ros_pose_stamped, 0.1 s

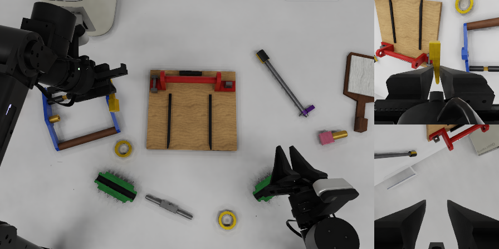R 253 -194 167, 95 22 -22, -9 87 48, 33. L 373 167 171, 12 -35 -93, -11 93 -36, 10. Camera 160 5 759, 24 0 -97, 2 -100 0
right_pose: {position: {x: 0.2533, y: -0.1938, z: 0.1668}, orientation: {x: 0.112, y: 0.774, z: 0.224, w: 0.581}}
right_gripper: {position: 0.0328}
left_pose: {position: {x: 0.3726, y: 0.1667, z: 0.1709}, orientation: {x: -0.064, y: 0.980, z: -0.181, w: 0.048}}
left_gripper: {position: 0.0097}

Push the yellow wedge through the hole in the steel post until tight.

right_pose: {position: {x: 0.2525, y: -0.1775, z: 0.1755}, orientation: {x: 0.138, y: 0.770, z: 0.257, w: 0.568}}
right_gripper: {position: 0.0324}
left_pose: {position: {x: 0.3666, y: 0.1393, z: 0.1800}, orientation: {x: -0.053, y: 0.978, z: -0.196, w: 0.041}}
left_gripper: {position: 0.0000}
